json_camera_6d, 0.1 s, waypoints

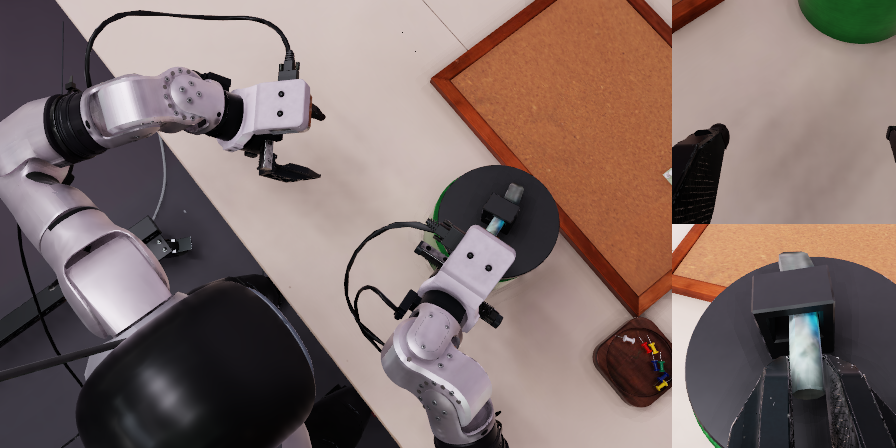R 160 18 793, 50 -60 62, 82 56 -12, 13. L -25 -89 834, 76 18 62, -5 97 -23, 64. Camera 931, 0 -22 -98
{"right": {"position": [0.160, 0.018, 0.793], "rotation": [0.273, -0.573, -0.773, 0.821, 0.557, -0.123], "gripper": 0.013}, "left": {"position": [-0.025, -0.089, 0.834], "rotation": [0.649, -0.144, -0.747, -0.047, 0.972, -0.228], "gripper": 0.064}}

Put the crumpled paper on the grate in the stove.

{"right": {"position": [0.158, 0.019, 0.801], "rotation": [0.278, -0.568, -0.775, 0.818, 0.563, -0.120], "gripper": 0.000}, "left": {"position": [-0.025, -0.089, 0.834], "rotation": [0.647, -0.142, -0.749, -0.042, 0.974, -0.221], "gripper": 0.063}}
